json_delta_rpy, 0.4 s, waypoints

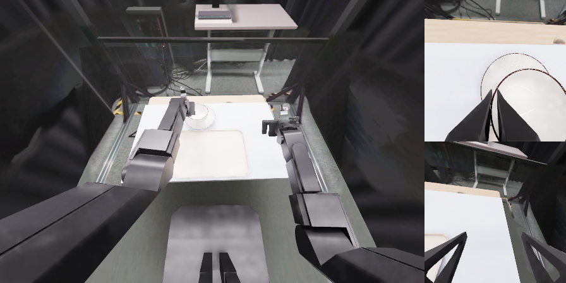R 617 -273 137, 87 -9 -49, -1 -98 17, 99. L 729 153 71, 52 -6 -85, 1 -100 7, 8. Base. Camera 219 27 630, 50 -1 -87, 0 -100 1

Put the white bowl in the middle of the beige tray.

{"left": {"position": {"x": 1.3, "y": -3.6, "z": 36.6}, "rotation": {"roll": 0.0, "pitch": -3.7, "yaw": 0.2}, "grip": 0.00}}
